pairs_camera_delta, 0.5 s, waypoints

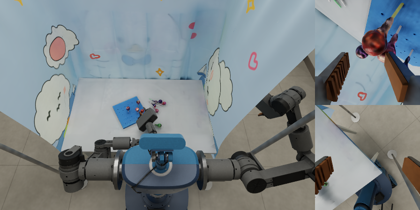R 504 22 979, -3 22 98, 70 70 -14, 68. L -103 40 1293, -31 -49 82, -69 71 16, 35. Camera 1229, 2 -50 -86

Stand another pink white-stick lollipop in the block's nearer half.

R: position x=+0 y=+0 z=+0 | L: position x=+1 y=-21 z=-34 rotation rx=+7.6 ry=+11.8 rz=-19.4 grip=-1
